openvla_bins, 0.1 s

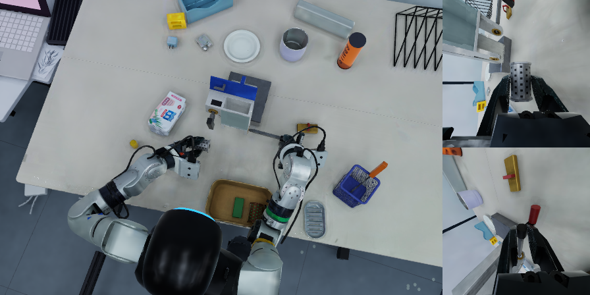R 173 -20 1106, -1 -41 91, -21 89 40, 16. L -56 -6 1121, 73 -34 59, -9 81 57, 31. Camera 1130, 0 -28 -96

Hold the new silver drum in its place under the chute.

128 128 128 128 128 128 31 137 127 127 145 132 127 55
